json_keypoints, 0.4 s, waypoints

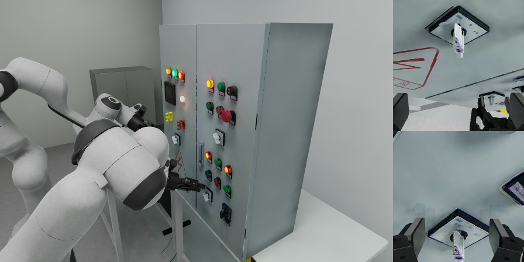R 588 -64 203, 86 -37 -36, -4 -74 67, 56. L 523 204 344, 62 -56 -55, 0 -71 71, 85. Camera 106 -818 835, 48 79 -38, 85 -52 0
{"right": {"points": [484.9, -19.5, 246.4, 588.9, -35.6, 177.3, 586.2, -91.9, 228.0]}, "left": {"points": [448.5, 270.9, 410.9, 522.3, 166.8, 381.4, 522.7, 241.0, 307.2]}}

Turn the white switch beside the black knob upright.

{"right": {"points": [479.6, -30.7, 236.0, 581.2, -49.5, 164.1, 579.1, -105.1, 215.8]}, "left": {"points": [448.6, 270.8, 411.0, 522.5, 166.8, 381.5, 522.8, 241.0, 307.2]}}
